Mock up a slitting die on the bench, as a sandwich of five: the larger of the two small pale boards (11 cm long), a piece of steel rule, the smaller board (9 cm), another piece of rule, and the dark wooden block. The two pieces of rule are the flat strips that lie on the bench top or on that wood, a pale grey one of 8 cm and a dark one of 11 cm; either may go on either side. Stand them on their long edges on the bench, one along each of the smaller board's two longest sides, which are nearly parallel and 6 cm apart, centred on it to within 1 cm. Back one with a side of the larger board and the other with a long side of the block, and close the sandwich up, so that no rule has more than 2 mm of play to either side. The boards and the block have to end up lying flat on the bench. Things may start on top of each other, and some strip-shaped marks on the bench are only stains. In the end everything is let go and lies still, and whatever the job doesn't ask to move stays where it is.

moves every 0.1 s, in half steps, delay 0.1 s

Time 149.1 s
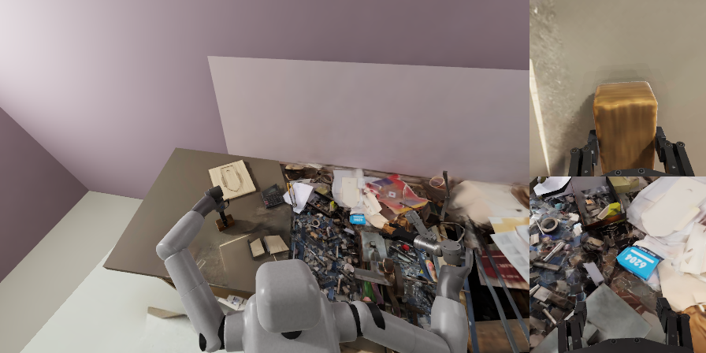C548 R638737377455557569584499555072e633717262 L434762402500600501446499584056e415673327

L533476453505454497490
L535482452505454496490
L536488451502460495490
L527488454501464497490
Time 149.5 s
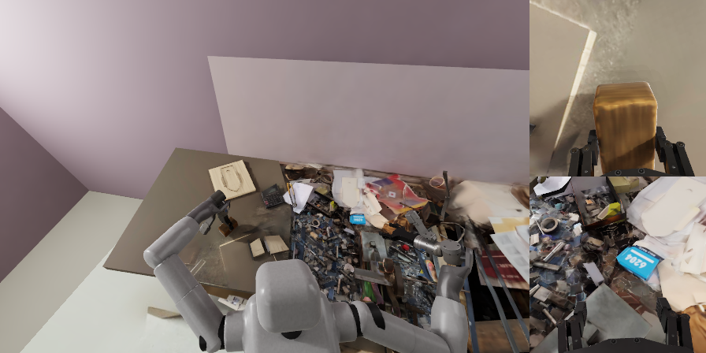C548 R638737377455557569584499555072e633717262 L442759392503600503422501562056e409670321

L518488458502462499490
L519490453502462499490
L524492448501460497490
L524492448499458498490
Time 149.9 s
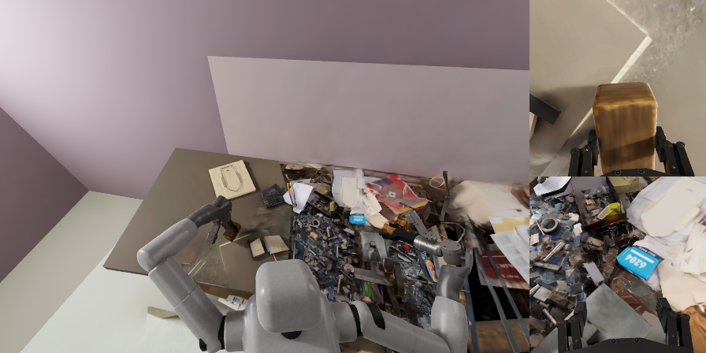C548 R638737377455557569584499555072e633717262 L448758384506600505409503541056e410661316

L521494448498456501490
L520496450499458503490e497478475
L536502436495446503490e496488482
L549506423490434503490
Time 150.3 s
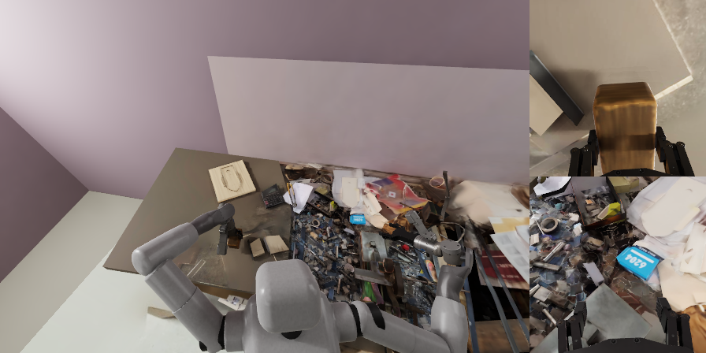C548 R638737377455557569584499555072e633717262 L454758373504600504400504504056e412654311

L544506430492442506490
L532506442497452508490e501496497
L517502470500476504490e488510499
L512500488
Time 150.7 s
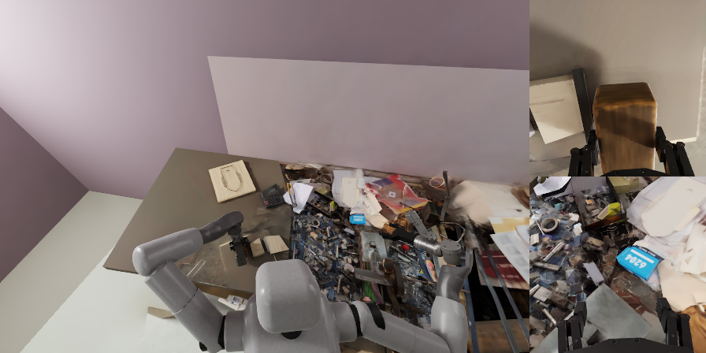C548 R638737377455557569584499555072e633717262 L461759361500600501404500471056e413651310

hold
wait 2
L503514501
L507526501
L513530498e485538525
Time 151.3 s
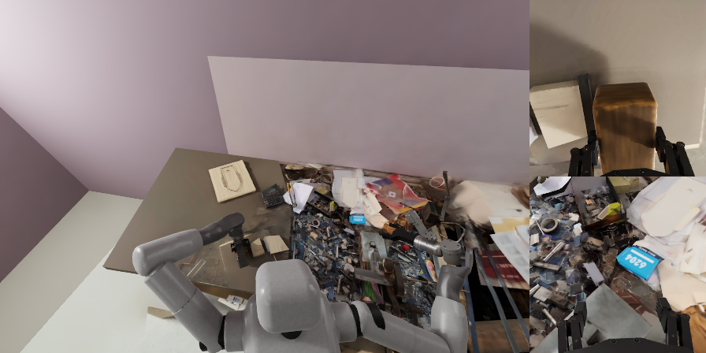C548 R638737377455557569584499555072e633717262 L462762362500600501404501471056e412654312

L515528499e481548525
L520518499
L517506503
L517500507e494526516
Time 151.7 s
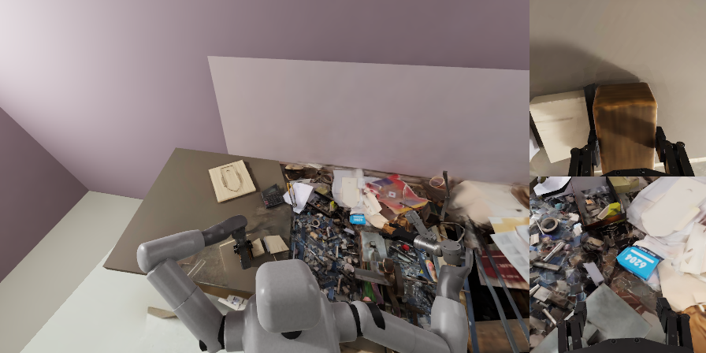C548 R638737377455557569584499555072e633717262 L465765362500600501404501471056e410660315

L520500508e495530518
L526502508499502498490
L522500509
L516500506
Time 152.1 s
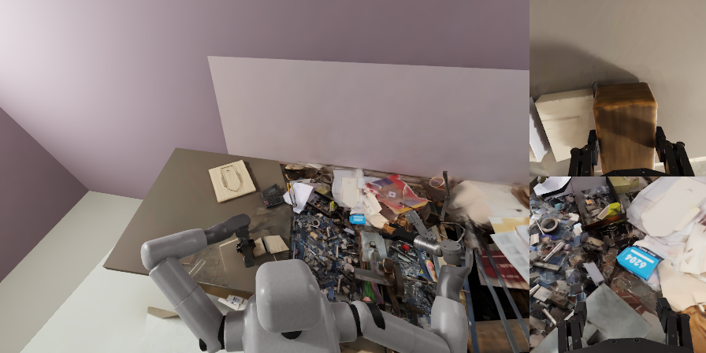C548 R638737377455557569584499555072e633717262 L469765363500600501404500472056e411662318

L513500505
L513500505e505510511
L509500505e502510508
L511500504
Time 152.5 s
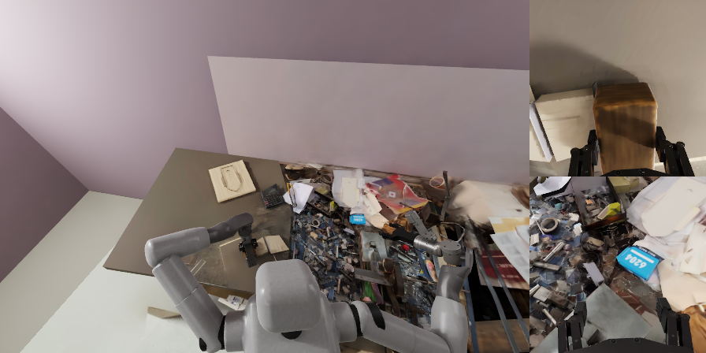C548 R638737377455557569584499555072e633717262 L471765364500600500404500472056e413663320

L512500506
L512502506
L509502505
L507502501
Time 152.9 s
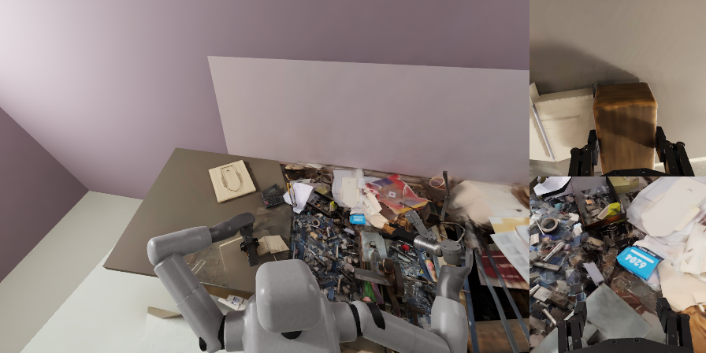C548 R638737377455557569584499555072e633717262 L472765365500600501404500472056e413663321

L504500500
hold
hold
L503500501500502500517
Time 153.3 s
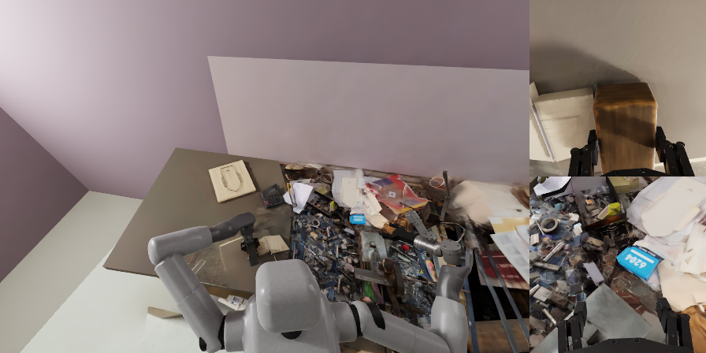C548 R638737377455557569584499555072e633717262 L473765365500600501404500472056e414663321

L502500499500502500517
L500500500500502500514
hold
hold
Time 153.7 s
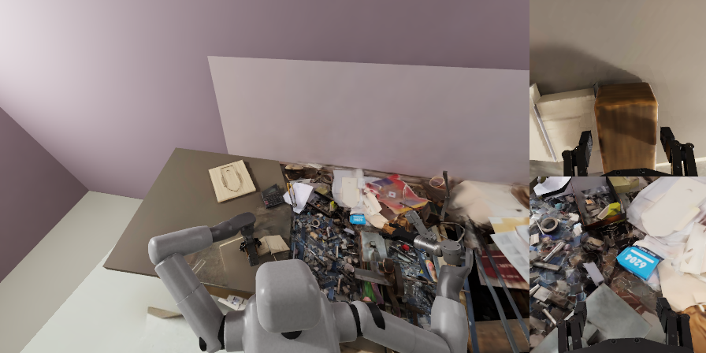C548 R638737377455557569584499555072e633717262 L473765365500600501404500473071e414663321

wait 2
L500490500
L500480500
L509464505
L518454509
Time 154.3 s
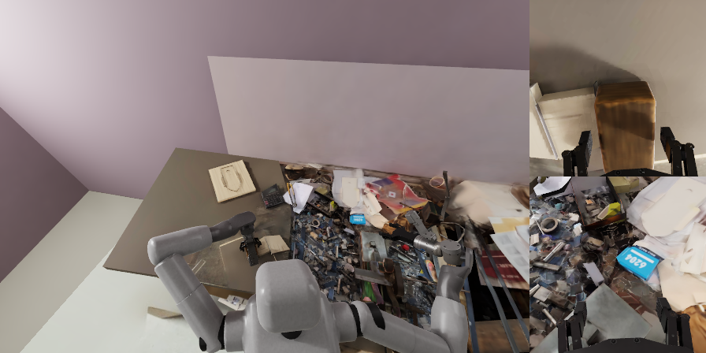C548 R638737377455557569584499555072e633717262 L473762364500600500404500473071e415662321

L535448517
L543446519
L543454519e546460502
L537464518e547460502
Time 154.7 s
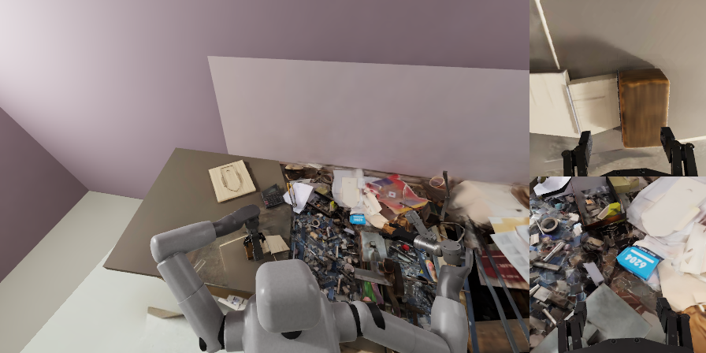C548 R638737377455557569584499555072e633717262 L481752367501600500404501473071e419658321

L517480512
L504492505
L500500500
hold
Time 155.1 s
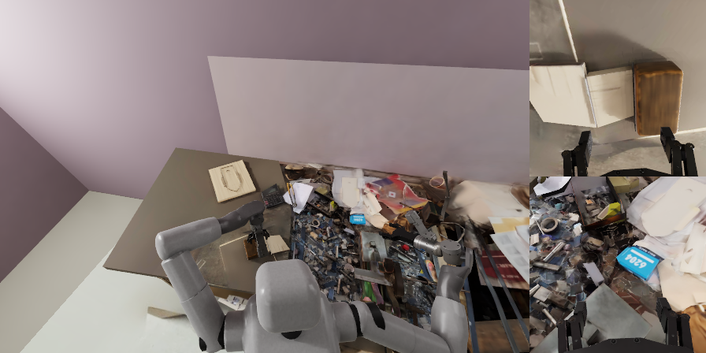C548 R638737377455557569584499555072e633717262 L484750368500600501404500474071e424654322

hold
hold
hold
hold
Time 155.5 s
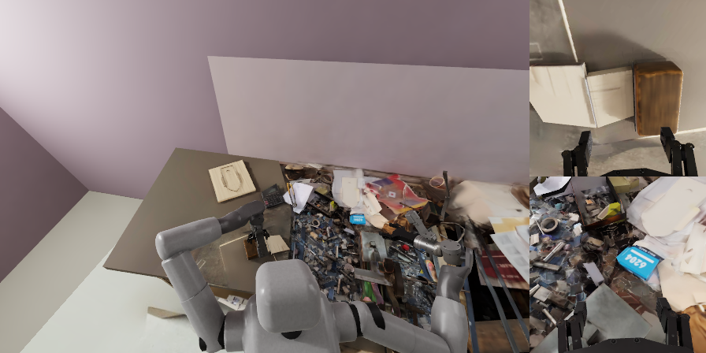C548 R638737377455557569584499555072e633717262 L484750368500600501404500474071e424654322

hold
hold
hold
hold
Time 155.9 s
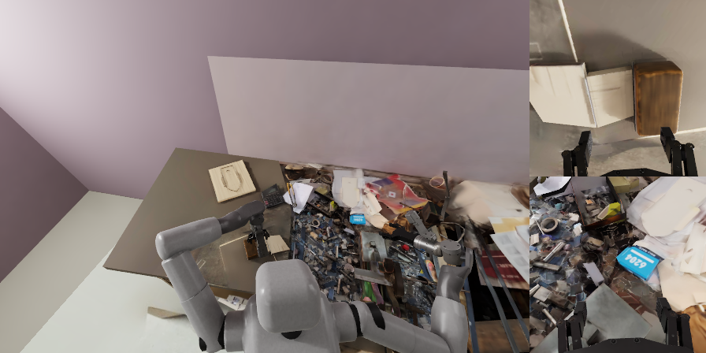C548 R638737377455557569584499555072e633717262 L484750368500600501404500474071e424654322

hold
hold
hold
hold
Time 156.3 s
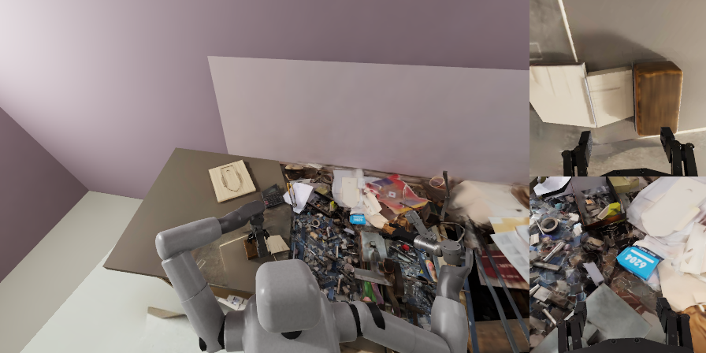C548 R638737377455557569584499555072e633717262 L484750368500600501404500473071e424654322

done
